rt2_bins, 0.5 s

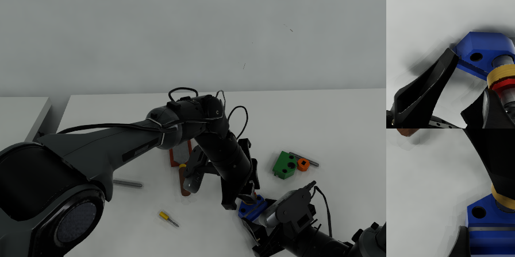R 294 -84 18, 71 50 -50, 58 -81 1, 60. L 318 -67 63, -11 -44 -89, 95 -32 4, 25. Camera 25 29 580, 67 2 -74, -2 -100 -5

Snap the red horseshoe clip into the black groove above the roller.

0 128 128 128 128 128 128 208 128 128 127 128 127 128 165
